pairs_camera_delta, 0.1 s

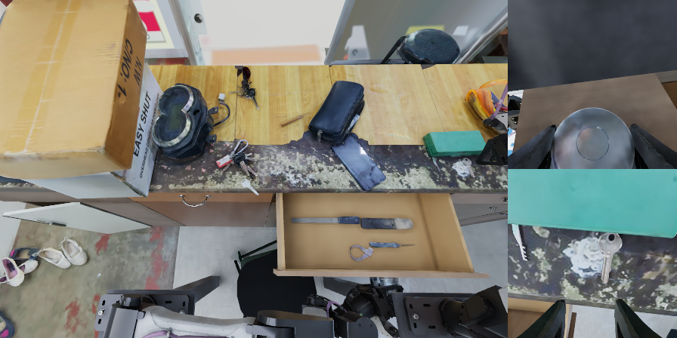R 605 -24 584, 1 35 94, 99 -13 4, 33. L 375 328 622, 90 -33 28, -15 37 92, 49. Camera 797, -1 -37 -93

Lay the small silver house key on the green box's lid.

R: position x=+14 y=+1 z=+22 rotation rx=-0.5 ry=+2.6 rz=+5.6 grip=+1 | L: grip=-19
